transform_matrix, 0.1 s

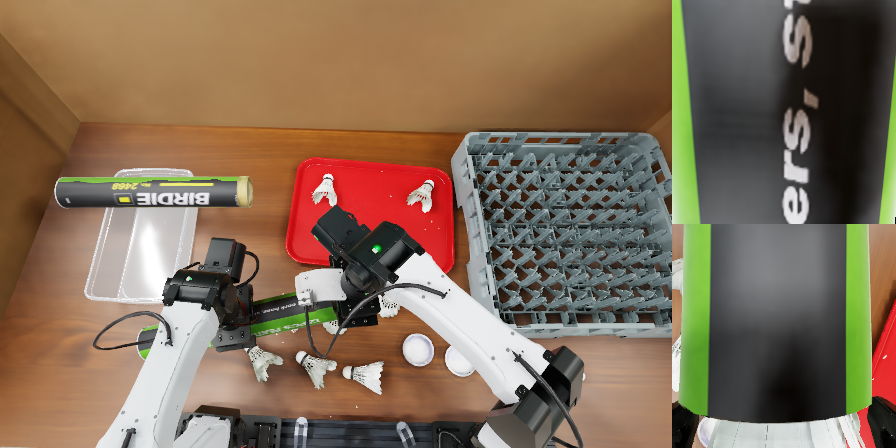R 240 32 189, -4 18 -98, 98 18 -1, 82. L 200 228 123, -1 -5 -100, 98 18 -2, 67. Camera 75 54 891, 41 0 -91, 3 -100 1
right matrix: -0.173 0.984 -0.042 0.240 0.968 0.178 0.177 0.032 0.181 -0.010 -0.983 0.189; gripper: 0.082
left matrix: -0.185 0.983 -0.006 0.200 0.981 0.184 -0.055 0.228 -0.053 -0.016 -0.998 0.123; gripper: 0.067

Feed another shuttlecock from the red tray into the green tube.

right matrix: -0.174 0.984 -0.045 0.241 0.959 0.179 0.218 0.026 0.222 -0.006 -0.975 0.204; gripper: 0.083
left gripper: 0.026
